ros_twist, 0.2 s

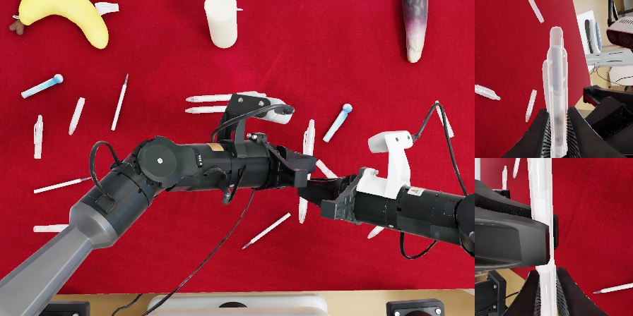R 245 -107 211, 19 79 -58, 12 -61 -78, 10. L 280 -99 220, 4 -85 -52, -24 -51 82, 10. Camera 257 -10 853, 5 0 -100, -2 -100 -1

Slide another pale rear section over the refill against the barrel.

right_twist: {linear: {x: 0.000, y: 0.000, z: 0.000}, angular: {x: 0.00, y: 0.00, z: 0.00}}
right_gripper: {position: 0.000}
left_twist: {linear: {x: 0.013, y: 0.002, z: 0.009}, angular: {x: -0.02, y: -0.02, z: 0.06}}
left_gripper: {position: 0.000}
